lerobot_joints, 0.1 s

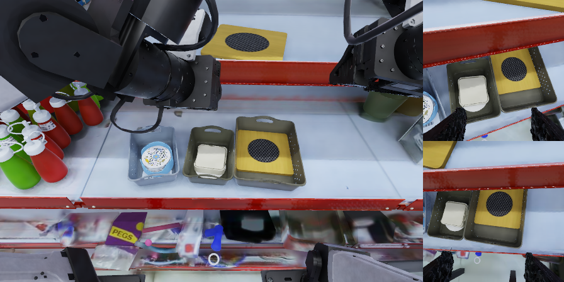R joints -11 63 102 -90 -14 -1, 207 -226 370, 65 13 -75, -2 -98 -19, 57. L joints -53 69 84 -56 -17 -31, 235 -1 328, 66 -40 -63, -35 -91 22, 53. Camera -82 -1 548, 68 -4 -73, -3 -100 2
{"right_j1.pos": -10.8, "right_j2.pos": 63.0, "right_j3.pos": 102.3, "right_j4.pos": -90.0, "right_j5.pos": -14.0, "right_j6.pos": -1.0, "right_grip.pos": 60, "left_j1.pos": -53.2, "left_j2.pos": 69.4, "left_j3.pos": 83.9, "left_j4.pos": -56.0, "left_j5.pos": -16.6, "left_j6.pos": -31.1, "left_grip.pos": 56}

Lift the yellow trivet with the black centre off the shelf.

{"right_j1.pos": -7.7, "right_j2.pos": 65.4, "right_j3.pos": 104.6, "right_j4.pos": -84.0, "right_j5.pos": -16.4, "right_j6.pos": 6.3, "right_grip.pos": 56, "left_j1.pos": -48.8, "left_j2.pos": 72.8, "left_j3.pos": 97.3, "left_j4.pos": -65.9, "left_j5.pos": -9.8, "left_j6.pos": -26.5, "left_grip.pos": 55}
